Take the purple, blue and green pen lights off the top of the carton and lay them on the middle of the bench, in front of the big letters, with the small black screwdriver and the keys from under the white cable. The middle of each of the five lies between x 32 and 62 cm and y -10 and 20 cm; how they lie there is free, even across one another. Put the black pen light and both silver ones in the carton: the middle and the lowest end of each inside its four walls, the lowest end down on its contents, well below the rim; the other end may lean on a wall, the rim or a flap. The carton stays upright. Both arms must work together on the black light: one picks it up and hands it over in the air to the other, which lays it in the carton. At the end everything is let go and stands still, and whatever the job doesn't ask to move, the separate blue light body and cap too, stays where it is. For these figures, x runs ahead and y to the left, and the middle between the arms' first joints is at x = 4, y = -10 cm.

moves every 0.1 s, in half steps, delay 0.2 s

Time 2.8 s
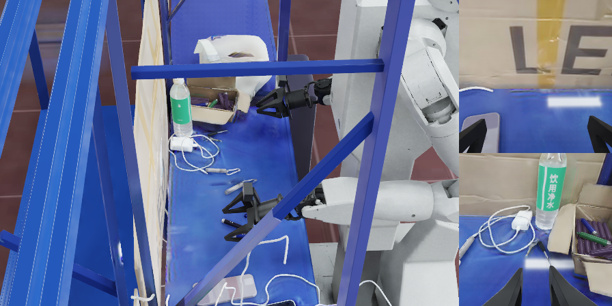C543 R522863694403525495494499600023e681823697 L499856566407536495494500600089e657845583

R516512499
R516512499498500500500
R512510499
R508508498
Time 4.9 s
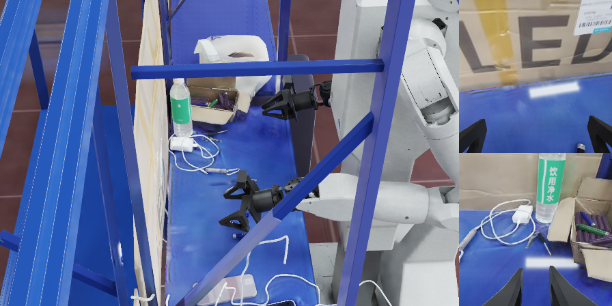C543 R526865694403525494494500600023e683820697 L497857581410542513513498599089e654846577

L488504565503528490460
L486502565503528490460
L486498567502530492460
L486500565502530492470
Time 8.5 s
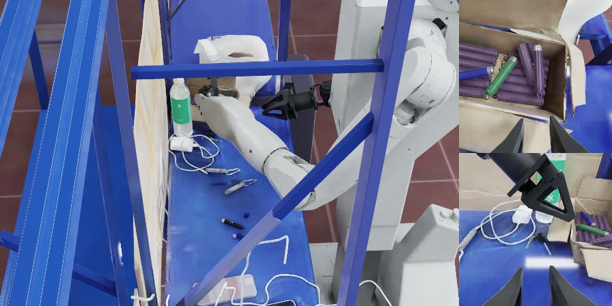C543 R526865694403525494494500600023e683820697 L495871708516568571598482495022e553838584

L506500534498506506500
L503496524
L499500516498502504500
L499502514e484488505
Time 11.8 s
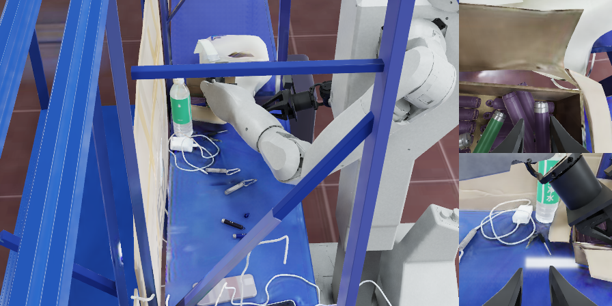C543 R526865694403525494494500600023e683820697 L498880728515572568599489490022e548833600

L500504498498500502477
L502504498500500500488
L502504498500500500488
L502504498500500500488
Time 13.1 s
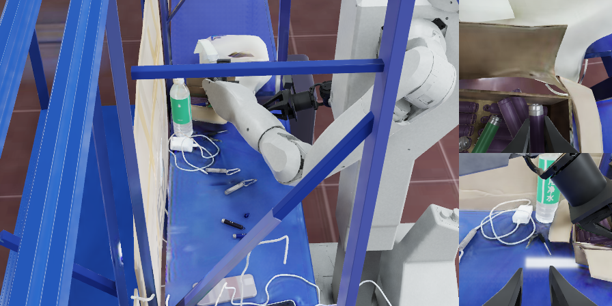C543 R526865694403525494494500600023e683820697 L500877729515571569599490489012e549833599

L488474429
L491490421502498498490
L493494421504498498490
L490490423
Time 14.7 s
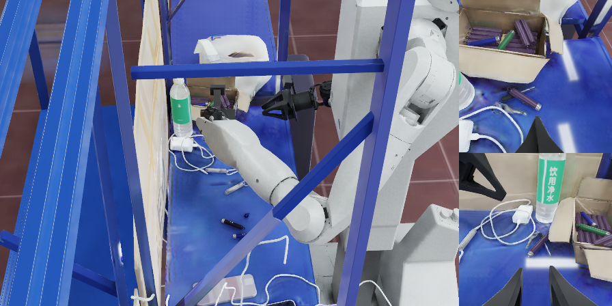C543 R526865694403525494494500600023e683820697 L495862679512561578599491491000e557836552

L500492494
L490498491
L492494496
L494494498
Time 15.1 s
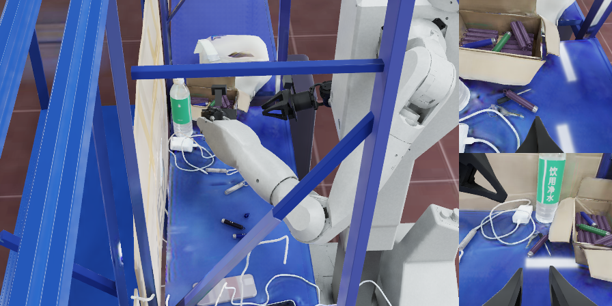C543 R526865694403525494494500600023e683820697 L497862680514560579599490490000e557836553

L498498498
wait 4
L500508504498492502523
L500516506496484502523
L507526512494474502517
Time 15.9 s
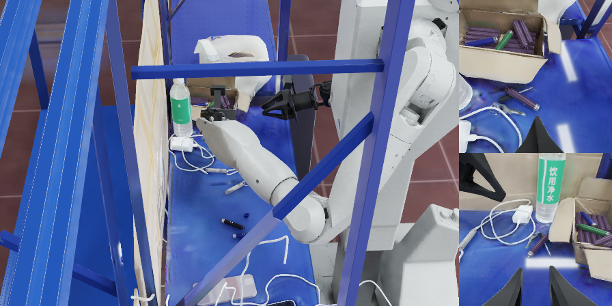C543 R526865694403525494494500600023e683820697 L496862680512560579599491491003e558836553

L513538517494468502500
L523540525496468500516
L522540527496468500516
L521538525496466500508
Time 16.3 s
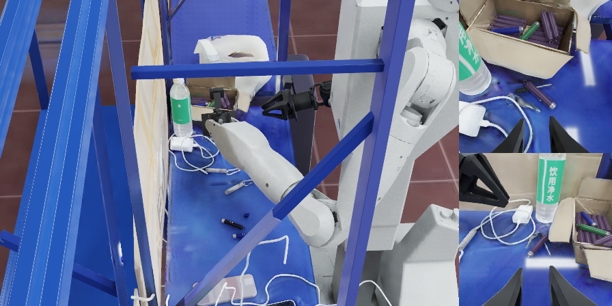C543 R526865694403525494494500600023e683820697 L494867680494564577599494513026e565841555

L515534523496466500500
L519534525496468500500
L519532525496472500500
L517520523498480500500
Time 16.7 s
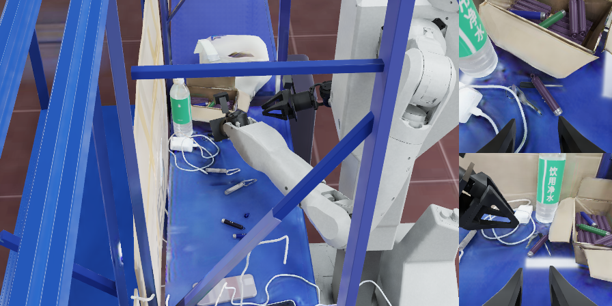C543 R526865694403525494494500600023e683820697 L495875683474567570593497538037e579849563

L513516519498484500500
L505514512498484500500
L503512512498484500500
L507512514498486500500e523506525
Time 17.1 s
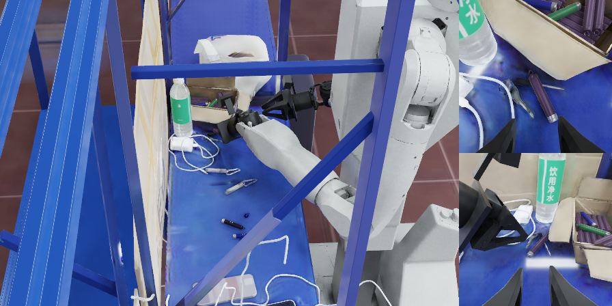C543 R526865694403525494494500600023e683820697 L496879686463568563586499552037e589853571

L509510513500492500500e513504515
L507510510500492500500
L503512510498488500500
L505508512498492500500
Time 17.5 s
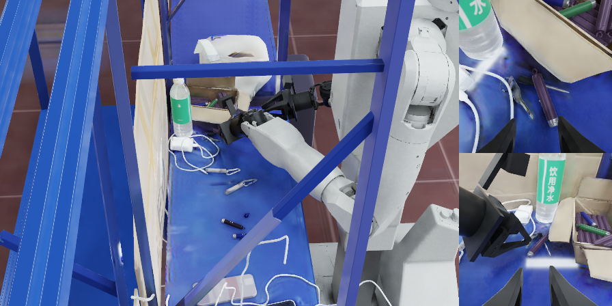C543 R526865694403525494494500600023e683820697 L497882687457569558580500559037e594854576

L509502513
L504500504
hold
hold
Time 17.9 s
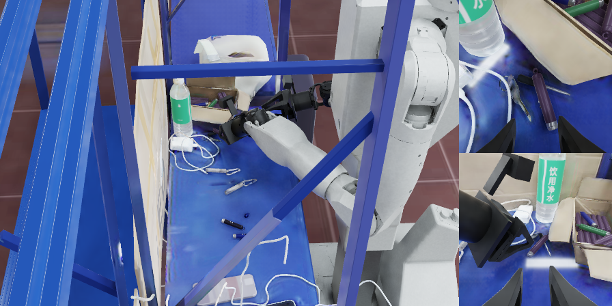C543 R526865694403525494494500600023e683820697 L497883688454569556578501563037e596854579

hold
L501510512496500496490
L503520522491500489490
L496520528492502492500
L492512528496502496500
L491512520496500498500
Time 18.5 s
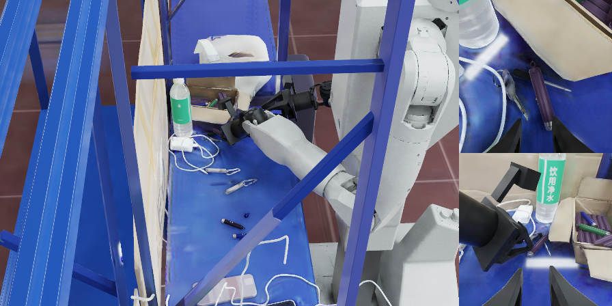C543 R526865694403525494494500600023e683820697 L497887689457574552578500563027e595854582

L495512514496500496500
L495510512
L493508512
L493508512e482496499
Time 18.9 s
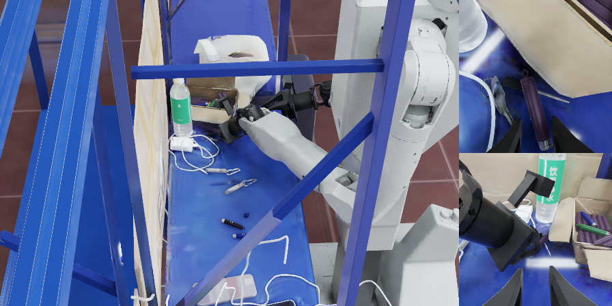C543 R526865694403525494494500600023e683820697 L496889692459576551578500563027e593854586

L495508514e482496497
L494506508
L494506500
hold
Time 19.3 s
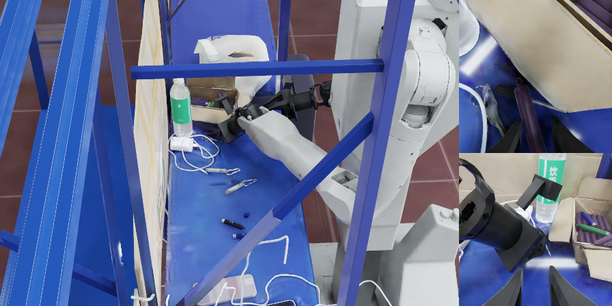C543 R526865694403525494494500600023e683820697 L496891695460576550578500562027e590853587

hold
L500504500
L500504500500500500473
L502504500500500500473
L506504502502500498487
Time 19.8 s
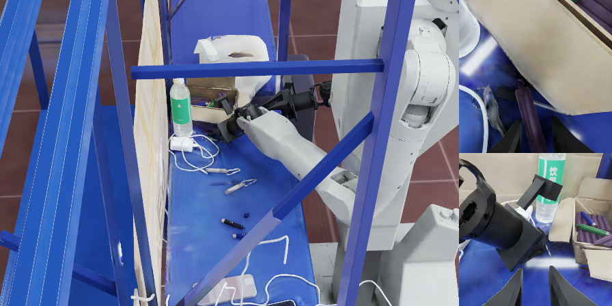C543 R526865694403525494494500600023e683820697 L495891695459576550578501563020e589853587

L502500502500500500489
L502500502500500500489
L502502500500500500489
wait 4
L506478492502500502490
L509454482506500502490
L504434468514500499490
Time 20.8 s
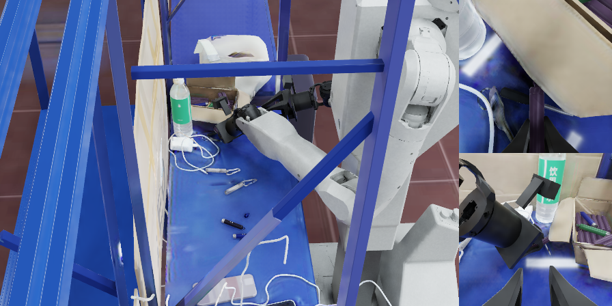C543 R526865694403525494494500600023e683820697 L494891694459576550578501563012e589853586

L492430457520498495490
L479438451525496489490
L477446455529498484490e492498457
L476454457529498482490e488496459
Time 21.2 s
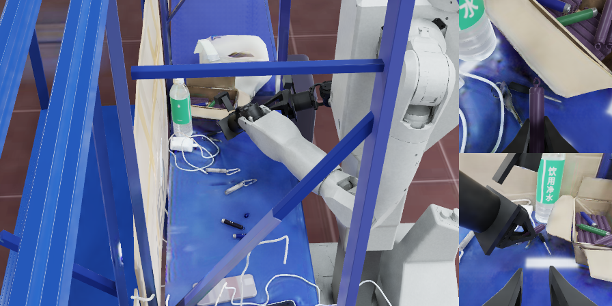C543 R526865694403525494494500600023e683820697 L496880689461571559577490563012e592854581

L473458452529498482490
L467456450529496484490
L469456450527498486490
L475466444521500487490e479490445
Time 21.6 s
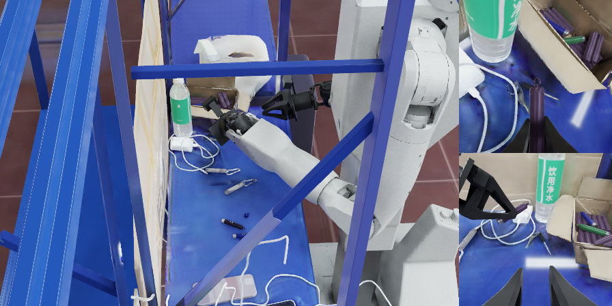C543 R526865694403525494494500600023e683820697 L492871681471562573573465559012e591853574

L476478434515502491490e474486428
L472490422504504500490
L467496420496502508490
L478508427487506511490
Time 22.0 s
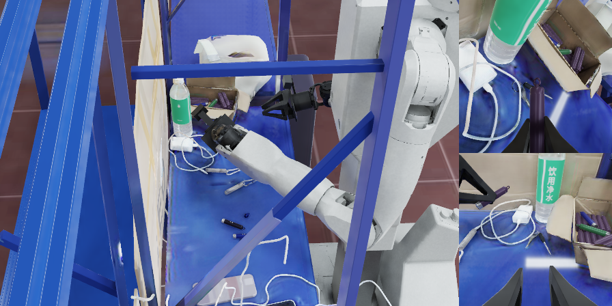C543 R526865694403525494494500600023e683820697 L488866671478553582570450551012e589851564

L482516429483508515490e464462402
L484520427481508519490e460456397
L477518419479508521490e466454404
L473520412475506521490
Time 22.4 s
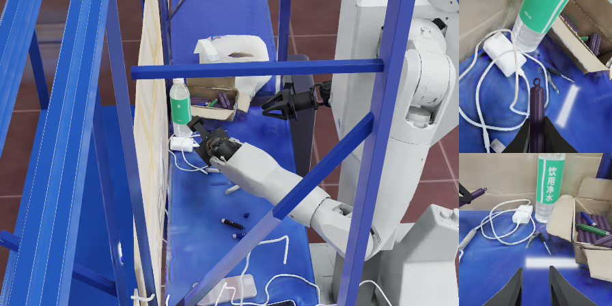C543 R526865694403525494494500600023e683820697 L486870658478557579575458551012e584847550

L477518421477508519490
L486518431479510519490
L486518433479508519490
L482518429479508517490
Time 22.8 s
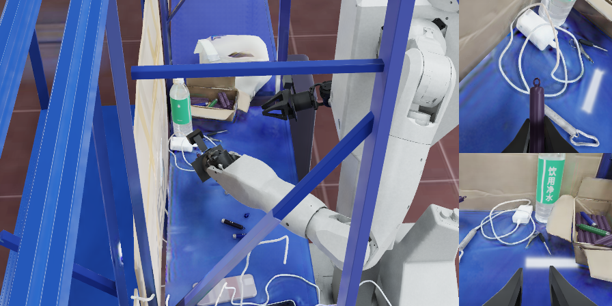C543 R526865694403525494494500600023e683820697 L483874644474565572581474553012e580840536

L482518429481508517490e483456441
L482522435483506515490e487460449
L480524437485504511490
L482512459492502508490
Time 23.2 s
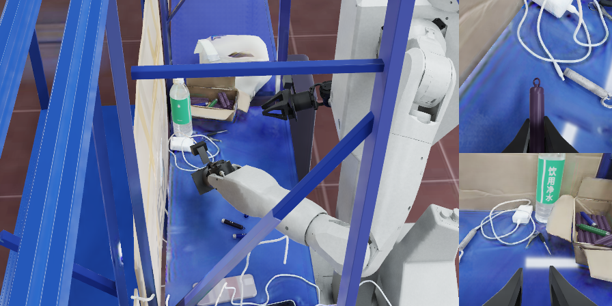C543 R526865694403525494494500600023e683820697 L482881632472572564587491549012e578833525

L490512473494502504490
L493512482
L493512482496502504490
L491510481
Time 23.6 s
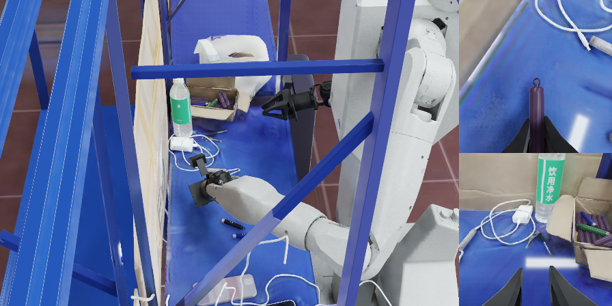C543 R526865694403525494494500600023e683820697 L480886623470575559588498548012e578830521

L493508484
L493504488498500502490
L493506490
L495506490
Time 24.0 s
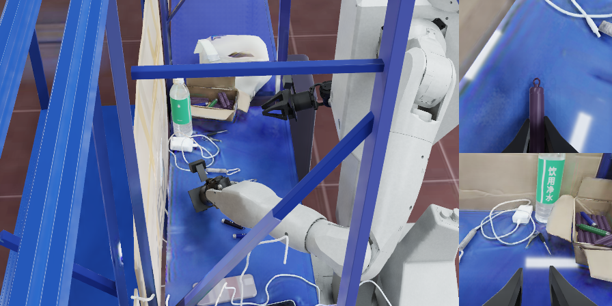C543 R526865694403525494494500600023e683820697 L480889621469575558588499548012e578829520

L495506490498500500490
L494502492
L494500494498500500514
L494500496498500502512
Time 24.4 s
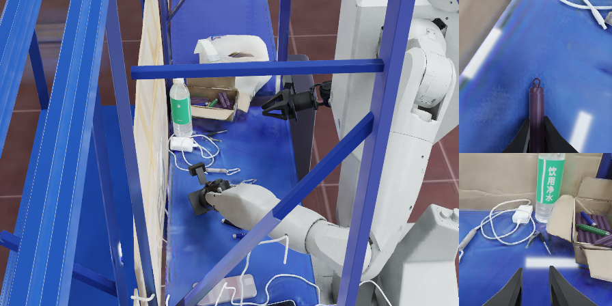C543 R526865694403525494494500600023e683820697 L479891619470576558588499547012e578829520

L494500496498500502510
L490500493
L490500493
L492500494
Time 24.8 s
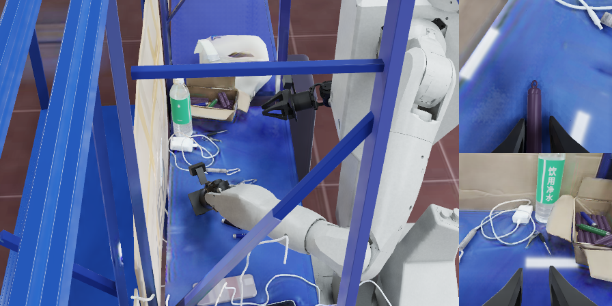C543 R526865694403525494494500600023e683820697 L480891620471575559588498547022e578829520

L496500496
L496500496
L496500496
L496500496
hold
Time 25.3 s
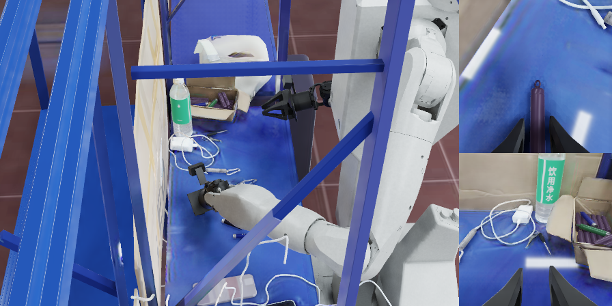C543 R526865694403525494494500600023e683820697 L479891619470576558588499547022e578829520

hold
hold
R478504505502500496500 L509478490504500500500
R455508511502502492500 L515454481506500502500
R435506516503502490508 L534446470506492500500
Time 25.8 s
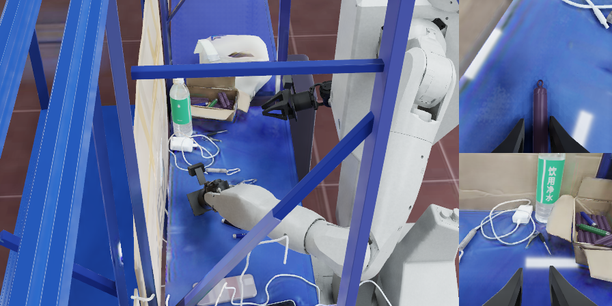C543 R526865694404526494494500600023e682821698 L479891619469576558588500547022e579829519

R425502520504502492508 L550452467502484498500
R451498513 L549480487502490494500
R451502511502502494500 L559500491501486490500
R445510515503502488500 L561502482497474490500
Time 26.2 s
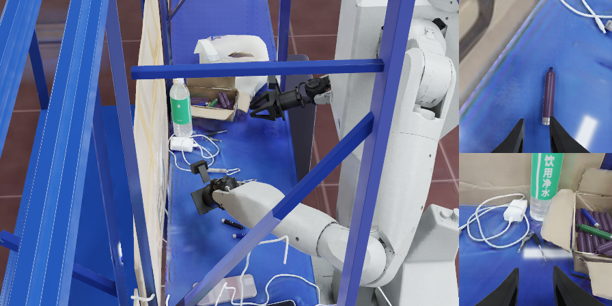C543 R515868696406533496495498600030e674829698 L482881611462575555584502555022e585826513

R429508522505502488500 L577498478497470490500
R420496525504504492500 L585508477497470486500
R428500532505504490500 L585508477497468486500e577504492
R432504534505504488500 L587506477497466486500e576502496
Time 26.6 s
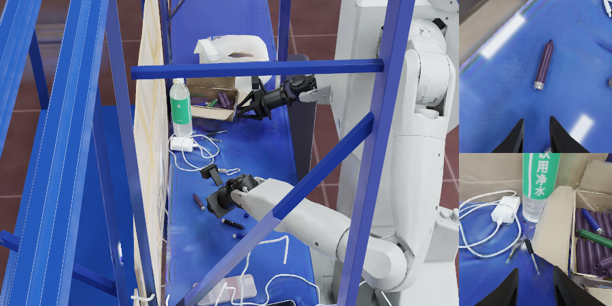C543 R505870700409541498496496600030e663837700 L491881604456579543572501570022e597827511

R439502547507504486500 L579502479497470488500
R443496551507504484500 L572502476497470490500
R449494557505504484500 L562504494501478490500e548500503
R455494557505504486500 L554504507505484490500e525490489
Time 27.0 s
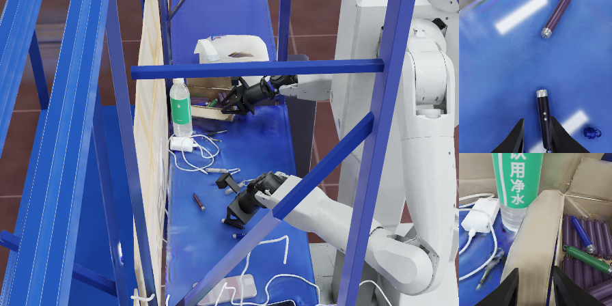C543 R495872706413549502499494600030e651844702 L502882596453584528554502584022e610828510

R470494536504502492500 L526496507504494496500
R474502527502502494500 L498488498
R477510525500502494500 L500490506e475480477
R479516525500500492500 L501492510e468474470
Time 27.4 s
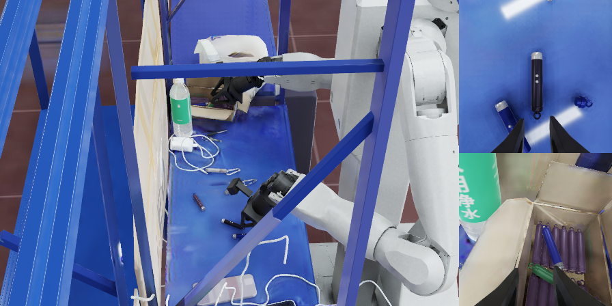C543 R486871717418557507501490599030e639848708 L512884594456587521544500590022e617828510

R477506521502500496500 L496488506
R485500517 L488484503
R489504509 L503496512e469478478
R492510508 L509502513e464470472
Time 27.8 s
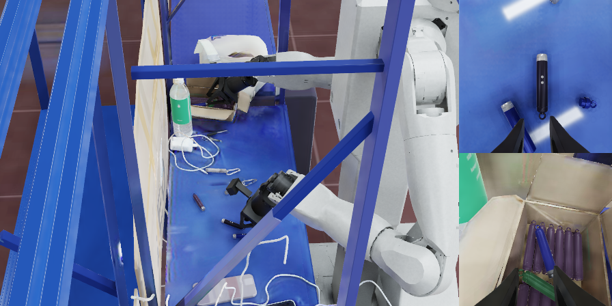C543 R482874721421561507501490599030e634849710 L511883593454586521543501590022e613824506

R490512507500500498500 L498496496
R490508507 L481490483496496504500
R488504507 L506504504e471476480
R490506507e489498519 L515510511e469472476
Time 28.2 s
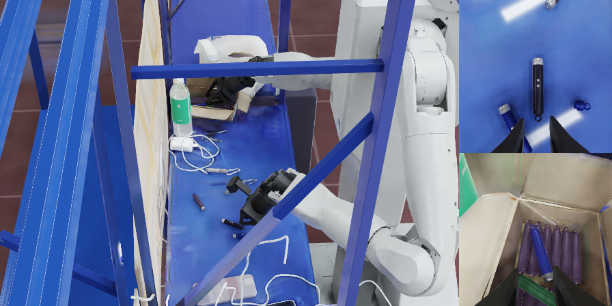C543 R481877722422562508501489599030e632849711 L510882593453586521543501590022e609822504

R494506504e493498518 L498498494
R496500506 L481490485498498506500
L506504502
L516510507
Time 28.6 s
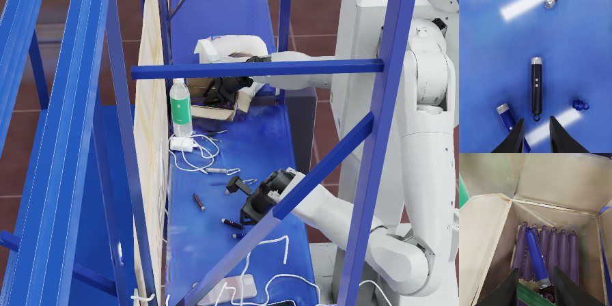C543 R480878724422562507501490599030e631849713 L510882594454586522543500590022e606819502

L508506502
hold
hold
hold
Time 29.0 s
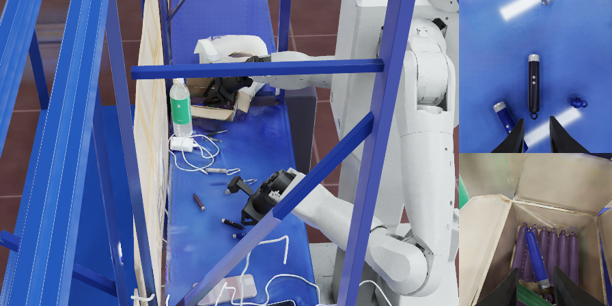C543 R480878724422562507501490599030e630849714 L512883595455587522544500590022e606819501

hold
hold
R496504500500500496500 L500504502
R490506501500502494500 L498510504
R486506501 L496514504
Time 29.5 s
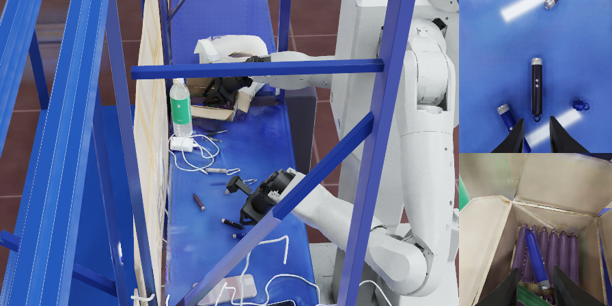C543 R479878724422562507501490599030e630849714 L511883594455586522544500590022e605818501

R486506501500502496500 L494512506e476494497
R488510501500500494500 L491510510e472492494
R488510501500500494500e481500515 L486506501
R488508501 L478504495
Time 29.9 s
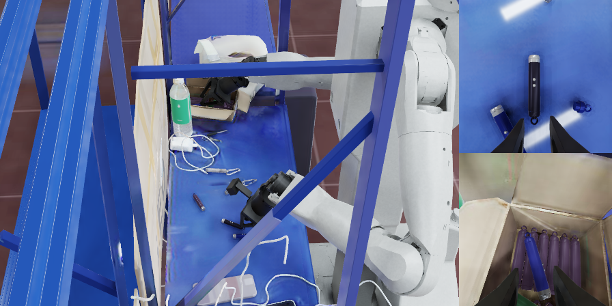C543 R477879724424564508502489599030e627850713 L512886595455587522543500590022e604818501

R488508505500500496500 L490510499
R490508505 L494512504e482496499
R488508503500500496500 L493512510e480496499
R488508501 L488508505
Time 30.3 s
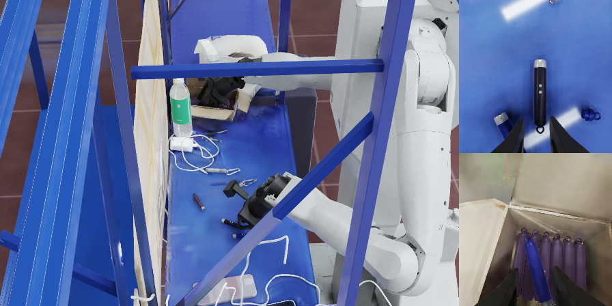C543 R475881724426567509502490599030e623850715 L510888595455587522543500590022e601818501

R488510501500500496500 L482506499
R492506502e489496517 L494508504
R492506502e491496521 L496510508
R492506506 L493510510e484498501
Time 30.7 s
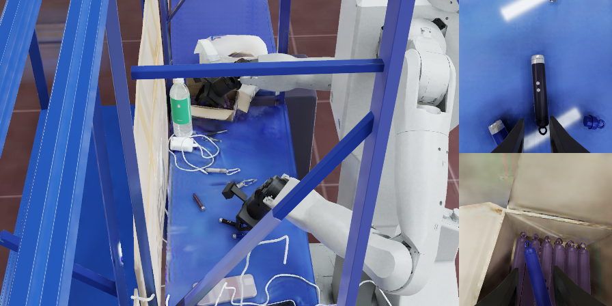C543 R473883724427568509502490599030e620851715 L508890595455587522543500590022e598817501

R490510507 L493514510e480498501
R488510505 L488508507
R492510504 L490510501
R498510502 L500510504
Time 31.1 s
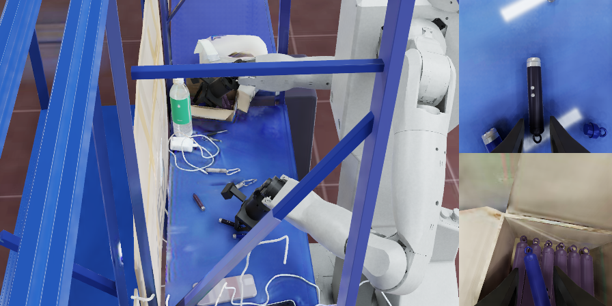C543 R471884724427568508502490599030e619850718 L507891596454586522544500590023e596817501

R502510502e499496512 L500508504
R504510502e501496512 L500508504
R504510502 L500508504
R504508502500502498470 L502510504500500498477
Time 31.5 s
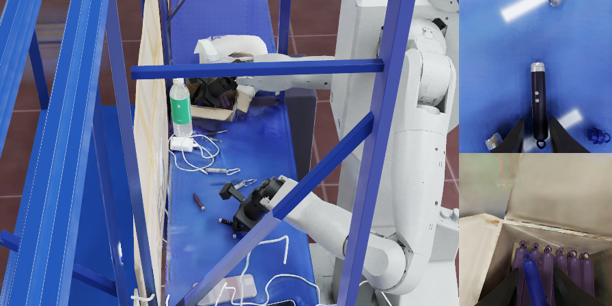C543 R469884724427568508502490599030e617850718 L506891596454586522543500590023e596817501

R504506502500502498470 L502510504500500498477
R500500500500500500484 L500500500500500500489
R500500500500500500489 L500500500500500500489
R500500500500500500489 L502502500500500500489
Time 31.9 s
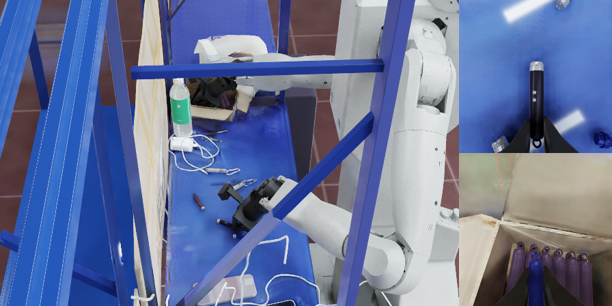C543 R469884725427568509502489599012e617850719 L505891595453586521543501590012e595817501

R500500500500500500489 L502502502
R510478497 L500484502498506504490
R521454491500500502490 L502468502495514510490
R533428480 L500448498493522518490
R537416476500498508490 L495436490491526521490
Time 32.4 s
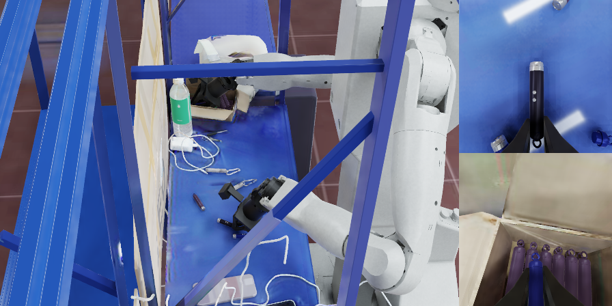C543 R471883724428569509502489599012e618850719 L506890596453585522545502589012e595816500

R536438458498498508490e540492502 L493440482489528523490
R537464442498496504490e538492498 L493448478489530523490
R536486434498494502490 L496458474489528521490
R532490432498496504490 L494460470489528523490
